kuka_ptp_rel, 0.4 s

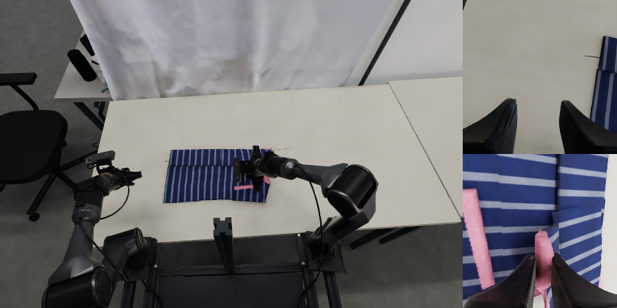R joints 45 92 -46 -20 27 -29, 267 -93 74, 39 17 -90, 92 -4 39, 12. L joints 16 52 -27 -5 36 9, 219 352 173, 57 9 -82, 15 -99 0, 37. Camera -175 -18 939, 51 0 -86, -4 -100 -2

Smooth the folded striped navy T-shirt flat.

R: PTP_REL {A1 0.55, A2 1.27, A3 2.57, A4 -4.86, A5 -3.73, A6 6.41}
R: GRIP(0.0)
L: GRIP(38.2)
